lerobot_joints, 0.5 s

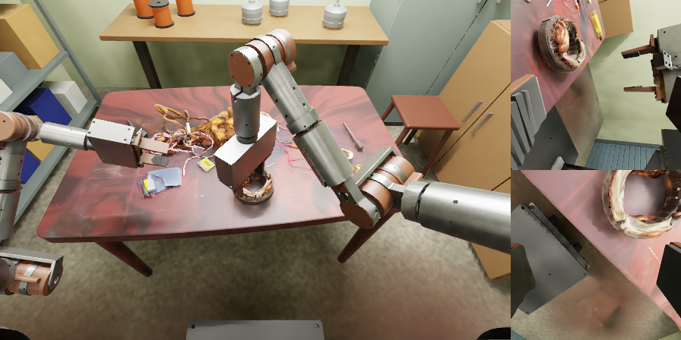R joints -37 114 69 -74 6 130 -6, 492 15 186, 0 1 -100, 80 -60 0, 72. L joints -104 -74 86 -115 -85 88 -27, 556 229 203, 1 -95 -32, -25 -31 92, 72. Torso joints 438. Base. Head 0 52. Camera 156 -2 659, 61 0 -79, 0 -100 0
{"right_j1.pos": -36.6, "right_j2.pos": 113.5, "right_j3.pos": 69.2, "right_j4.pos": -74.4, "right_j5.pos": 6.4, "right_j6.pos": 129.5, "right_j7.pos": -5.7, "right_grip.pos": 100, "left_j1.pos": -104.5, "left_j2.pos": -73.7, "left_j3.pos": 86.4, "left_j4.pos": -114.7, "left_j5.pos": -85.2, "left_j6.pos": 87.9, "left_j7.pos": -27.3, "left_grip.pos": 100, "t1.pos": 438.2, "forward.pos": 0.0, "left.pos": 0.0, "turn_left.pos": 0.0, "pan.pos": 0.0, "tilt.pos": 51.9}

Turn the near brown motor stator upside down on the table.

{"right_j1.pos": -36.6, "right_j2.pos": 113.5, "right_j3.pos": 69.2, "right_j4.pos": -74.4, "right_j5.pos": 6.4, "right_j6.pos": 129.5, "right_j7.pos": -5.8, "right_grip.pos": 100, "left_j1.pos": -104.5, "left_j2.pos": -73.7, "left_j3.pos": 86.4, "left_j4.pos": -114.7, "left_j5.pos": -85.2, "left_j6.pos": 87.9, "left_j7.pos": -27.3, "left_grip.pos": 100, "t1.pos": 438.2, "forward.pos": 24.7, "left.pos": 6.8, "turn_left.pos": -0.3, "pan.pos": 0.0, "tilt.pos": 51.9}
